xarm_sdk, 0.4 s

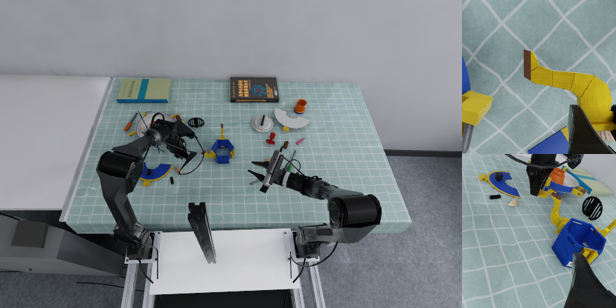R 240 -108 160, 51 81 -30, 85 -41 34, 28. L 360 196 62, 12 -4 -99, -70 -71 -6, 25. Camera -194 -8 968, 52 -2 -85, -1 -100 2
right.set_servo_cartesian([239.6, -108.3, 160.3, 131.1, -63.2, 109.9])
right.set_gripper_position(236)
left.set_servo_cartesian([360.2, 195.6, 61.9, -176.6, -6.6, -44.7])
left.set_gripper_position(213)

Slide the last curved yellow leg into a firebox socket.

right.set_servo_cartesian([289.0, -84.2, 170.7, 158.3, -72.9, 84.0])
right.set_gripper_position(233)
left.set_servo_cartesian([374.6, 212.4, 83.2, -164.4, -9.9, -55.3])
left.set_gripper_position(0)
